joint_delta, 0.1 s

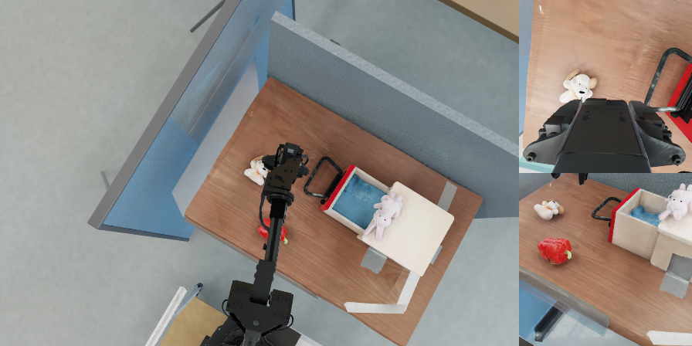R joints 22 26 -10 2 70 2, 367 158 113, -1 5 -100, 33 -94 -5, 51. Camera 228 127 1125, 10 7 -99, 58 -81 0

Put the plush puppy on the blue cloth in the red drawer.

R550533488485482529500
